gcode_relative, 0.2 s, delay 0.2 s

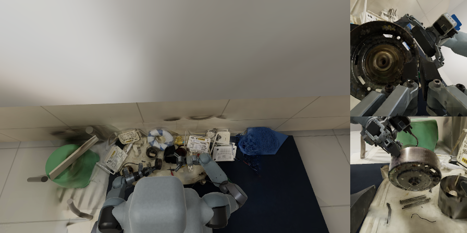R 318 2 184, -1 98 -20, 100 1 0, 101. L 291 66 200, 37 -93 -4, -58 -26 77, 4. Camera 32 -42 1548, 45 -3 -89, -4 -100 1

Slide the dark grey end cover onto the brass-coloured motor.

T1 G91 G1 X0.6 Y5.4 Z0.3 A0.2 B-0.1 C-0.4 S101.4
T2 G91 G1 X2.0 Y2.9 Z3.2 A-1.3 B0.9 C1.4 S0.0
